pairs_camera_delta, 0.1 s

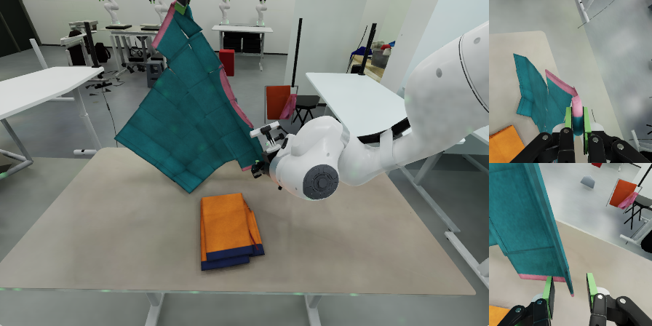R 68 -8 754, -20 -15 97, 89 -45 11, 45. L -138 -360 524, -49 25 83, 30 -85 43, 12. Camera 578, 3 -79 -61

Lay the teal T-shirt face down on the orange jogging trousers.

R: position x=+0 y=+0 z=+0 rotation rx=+0.0 ry=+0.0 rz=+0.1 grip=-40 | L: position x=+0 y=+0 z=+0 rotation rx=+0.0 ry=-0.1 rz=+0.0 grip=-12
